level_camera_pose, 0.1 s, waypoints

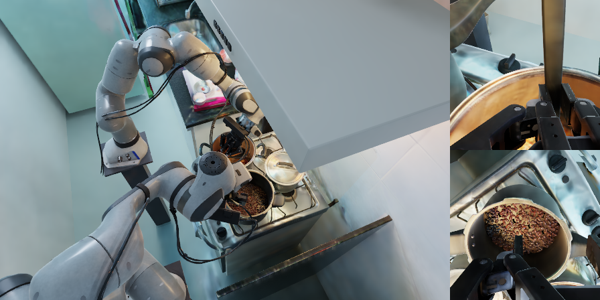R 2 901 385, 10 99 13, -97 7 25, 60. L -25 1075 683, -58 65 -50, -65 -1 76, 15. Camera 1223, -1 83 56, 100 1 0
R500725346510599513403507525060 L494769421442565450435499576015

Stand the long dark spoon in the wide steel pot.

R500725346511599513403507525060 L494770420442565451435500576000
